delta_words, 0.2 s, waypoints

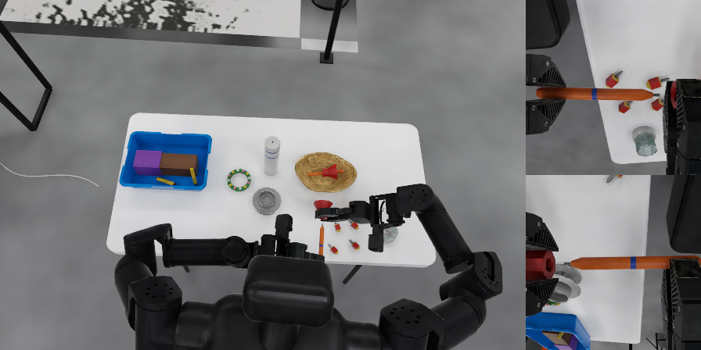R 216 1173 419, -75 64 15, -65 -76 0, 33. L 198 1178 265, 65 76 1, 75 -65 -15, 14. Camera 1298, 1 90 44, 100 -1 0

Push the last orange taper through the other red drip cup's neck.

R left 1 up 1 away 1 tipaway 0 close 14 L up 1 away 4 close 14
